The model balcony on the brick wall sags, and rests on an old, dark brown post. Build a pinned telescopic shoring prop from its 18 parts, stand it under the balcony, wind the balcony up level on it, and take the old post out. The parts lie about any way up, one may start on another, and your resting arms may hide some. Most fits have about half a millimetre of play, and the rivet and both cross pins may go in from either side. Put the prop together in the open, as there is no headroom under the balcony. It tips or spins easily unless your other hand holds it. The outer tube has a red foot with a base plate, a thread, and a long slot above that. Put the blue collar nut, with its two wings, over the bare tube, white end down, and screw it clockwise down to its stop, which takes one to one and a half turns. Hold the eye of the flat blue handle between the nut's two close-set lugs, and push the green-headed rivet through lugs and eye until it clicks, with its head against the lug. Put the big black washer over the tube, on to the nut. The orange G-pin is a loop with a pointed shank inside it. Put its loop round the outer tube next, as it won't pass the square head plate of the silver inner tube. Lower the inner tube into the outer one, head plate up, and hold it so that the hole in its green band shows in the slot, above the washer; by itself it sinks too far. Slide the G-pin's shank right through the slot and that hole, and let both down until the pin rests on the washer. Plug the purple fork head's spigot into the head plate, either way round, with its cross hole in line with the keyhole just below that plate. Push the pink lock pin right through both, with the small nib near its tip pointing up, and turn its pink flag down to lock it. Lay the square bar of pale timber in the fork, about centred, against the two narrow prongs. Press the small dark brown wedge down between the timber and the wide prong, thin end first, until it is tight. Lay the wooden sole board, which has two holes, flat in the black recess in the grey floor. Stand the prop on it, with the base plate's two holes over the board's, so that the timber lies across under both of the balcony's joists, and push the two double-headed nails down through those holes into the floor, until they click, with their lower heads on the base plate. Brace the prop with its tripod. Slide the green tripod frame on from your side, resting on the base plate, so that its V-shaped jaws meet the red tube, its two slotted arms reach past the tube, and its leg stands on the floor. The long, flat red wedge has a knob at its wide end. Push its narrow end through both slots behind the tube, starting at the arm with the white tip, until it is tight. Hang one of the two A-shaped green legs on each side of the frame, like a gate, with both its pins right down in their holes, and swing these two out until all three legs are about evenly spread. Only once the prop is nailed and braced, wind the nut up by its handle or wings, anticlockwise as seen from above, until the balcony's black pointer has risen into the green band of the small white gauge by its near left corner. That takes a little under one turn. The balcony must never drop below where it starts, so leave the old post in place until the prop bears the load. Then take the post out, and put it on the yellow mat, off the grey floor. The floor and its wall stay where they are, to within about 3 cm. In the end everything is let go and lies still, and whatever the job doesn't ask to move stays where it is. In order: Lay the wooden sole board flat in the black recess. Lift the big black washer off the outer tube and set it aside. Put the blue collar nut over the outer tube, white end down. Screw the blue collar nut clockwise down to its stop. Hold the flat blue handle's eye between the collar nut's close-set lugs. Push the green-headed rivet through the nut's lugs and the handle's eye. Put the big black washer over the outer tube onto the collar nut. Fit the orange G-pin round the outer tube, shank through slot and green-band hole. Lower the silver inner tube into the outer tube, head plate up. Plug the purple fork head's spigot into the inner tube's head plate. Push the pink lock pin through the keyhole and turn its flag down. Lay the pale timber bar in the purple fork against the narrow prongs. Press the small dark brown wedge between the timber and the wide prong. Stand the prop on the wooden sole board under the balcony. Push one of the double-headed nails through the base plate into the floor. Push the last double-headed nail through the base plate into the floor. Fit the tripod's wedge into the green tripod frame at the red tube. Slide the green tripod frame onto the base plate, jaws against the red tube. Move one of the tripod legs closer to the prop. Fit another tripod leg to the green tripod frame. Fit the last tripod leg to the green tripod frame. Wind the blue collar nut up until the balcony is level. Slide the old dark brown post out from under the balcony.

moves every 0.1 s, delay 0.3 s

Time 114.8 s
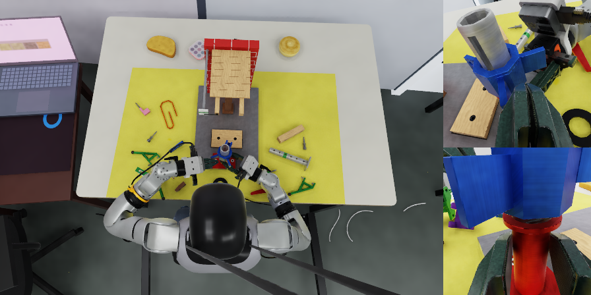C573 R504738319413500550550499587028e561731254 L501726310591533525517525405000e429716266

L500503499
L500503499
L500502499
hold
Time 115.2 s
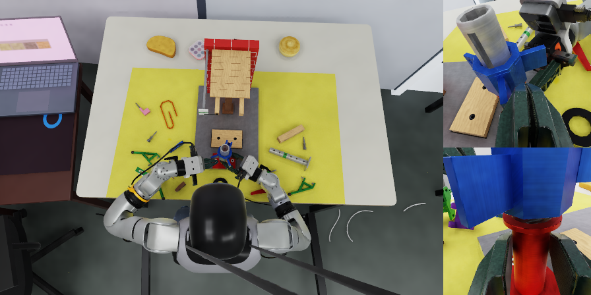C573 R504738319413500550550499587028e561731254 L501726310591534525517525405000e429716266

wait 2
L495501508
L490501515
L490499522
L493498525
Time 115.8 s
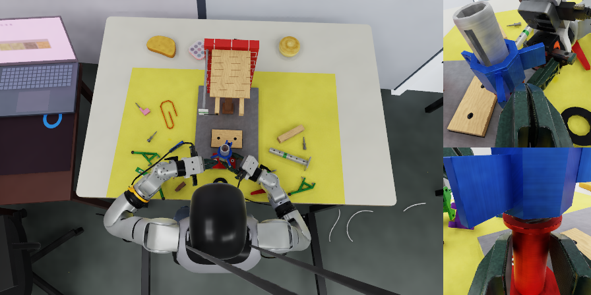C573 R504738319413500550550499587028e561731254 L500727310591534525517524404000e429717266

L498498524
L502501519
L503501516
L502500510
